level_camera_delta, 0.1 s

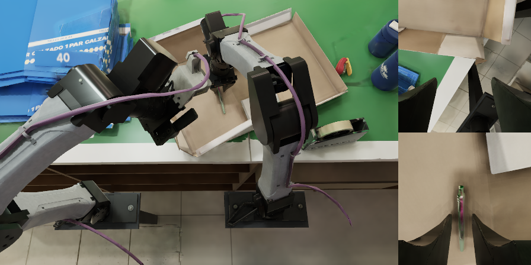R 61 776 409, -4 98 20, 98 0 20, 25. L -71 579 224, 43 87 25, 51 0 -86, 69. Camera 796, 0 95 32, 100 0 0

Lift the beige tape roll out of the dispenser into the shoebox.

R505466500501500500504 L500500500500500500501
